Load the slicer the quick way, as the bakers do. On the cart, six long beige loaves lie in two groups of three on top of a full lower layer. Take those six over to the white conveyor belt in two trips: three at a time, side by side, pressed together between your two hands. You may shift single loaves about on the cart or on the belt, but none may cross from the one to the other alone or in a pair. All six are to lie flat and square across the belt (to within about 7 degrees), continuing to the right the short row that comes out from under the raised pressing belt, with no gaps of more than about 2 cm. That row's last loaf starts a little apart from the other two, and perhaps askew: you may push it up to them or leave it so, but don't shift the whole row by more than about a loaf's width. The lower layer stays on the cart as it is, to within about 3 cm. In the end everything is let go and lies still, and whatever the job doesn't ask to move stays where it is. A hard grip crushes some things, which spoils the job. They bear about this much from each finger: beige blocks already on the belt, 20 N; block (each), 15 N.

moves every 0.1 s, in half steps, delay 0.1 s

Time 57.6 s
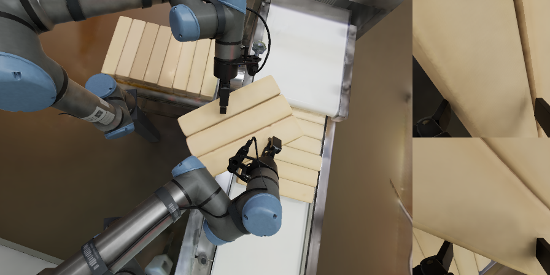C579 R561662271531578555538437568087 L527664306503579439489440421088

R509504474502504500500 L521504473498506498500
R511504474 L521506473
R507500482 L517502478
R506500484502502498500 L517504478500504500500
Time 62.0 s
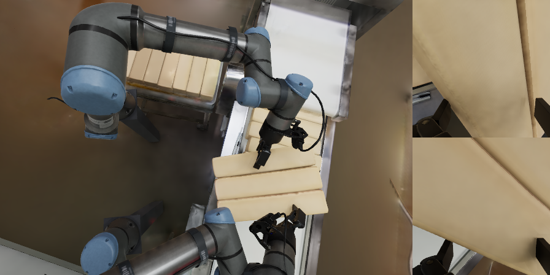C579 R582677218546578543556437554087 L560681260485579441466440428088

R507508474 L515508466498506500500
R507506474502504498500 L515508466
R507508474 L515508466498506498500
R504504484502502500500 L511504476
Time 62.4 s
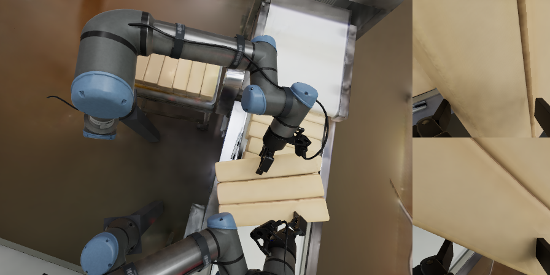C579 R584679213547577543557437553087 L562683256484579441464439429088

R502506484502502500500 L509504474500504500500
R503506482502504500500 L509506472500504500500
R505508474 L511510466500506500500
R505510474500504500500 L511510466498506500500
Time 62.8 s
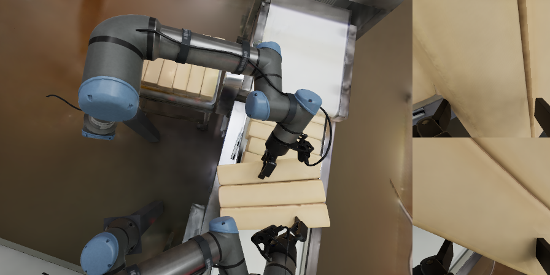C579 R585681208548577541558437551087 L565684252482579442463440429088

R505510474 L513510466498506500500
R505510474502504500500 L513510466
R505510474502504500500 L511510464498506500500
R505508476 L511508466
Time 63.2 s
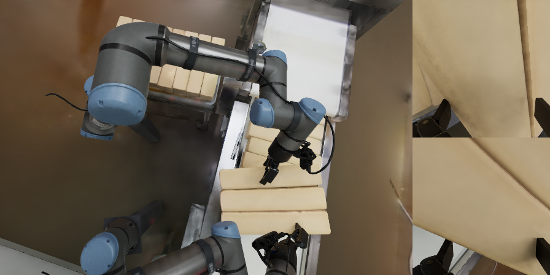C579 R586683202549578540560437549087 L567687247480579442461440431088

R502506484 L509504474
R500506484502502498500 L507506472498504500500
R503506482502504498500 L509506472
R503510474 L509510464498506500500
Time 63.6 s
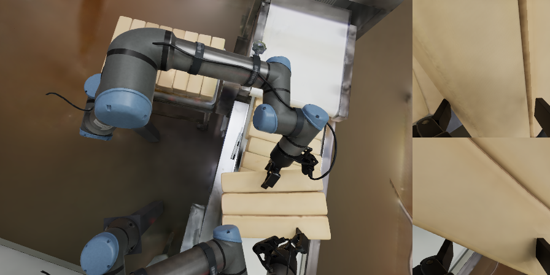C579 R587685198550577539561437548087 L569688243479579442459439432088

R503512474500504500500 L507510464498506500500
R503510474 L509510464498506500500
R503512476500504500500 L509512464498506500500
R503512474502504500500 L509510464
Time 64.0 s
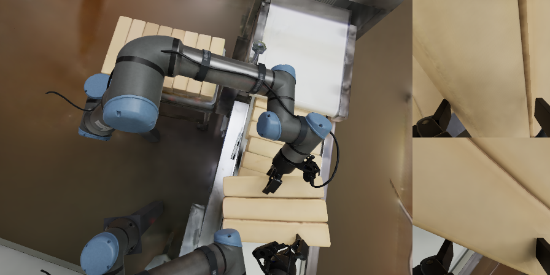C579 R587688193551578537562437546087 L571691238477579443457439433088

R503510476 L509512464500506500500
R500506484 L505506472
R500506486502502498500 L505508474
R500508484 L505508472498504500500
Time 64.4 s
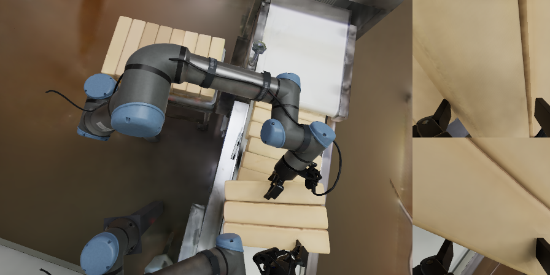C579 R588690188552578536563437545087 L572693233476579444456439434088

R501512476502504498500 L507512464
R501514474500504500500 L507512464498506498500
R501514476 L507512464498506500500
R503514474500504500500 L507512464498506498500
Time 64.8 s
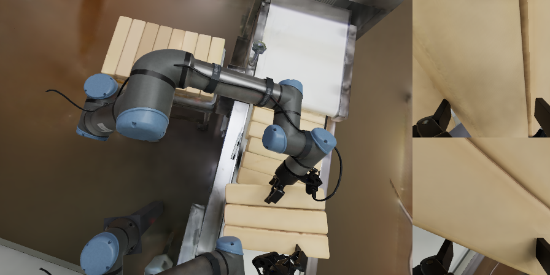C579 R588692183553577535564437543087 L574696229475579444454439435088

R501512476 L507512464498506500500
R501512476502504500500 L505512466
R500508486 L505508474
R500510486 L503510474498504500500
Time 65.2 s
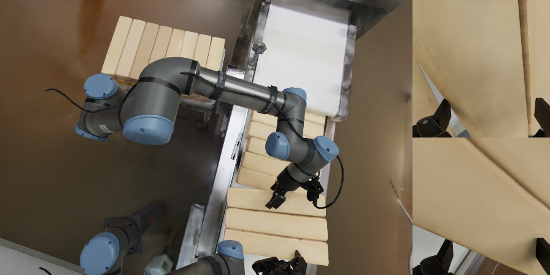C579 R589695178554578533566437541087 L575698224473579445452439436088

R500510484502502498500 L505510470
R501514476 L505514464498506500500
R501514478502504498500 L503514464
R499514476 L505514464498506500500
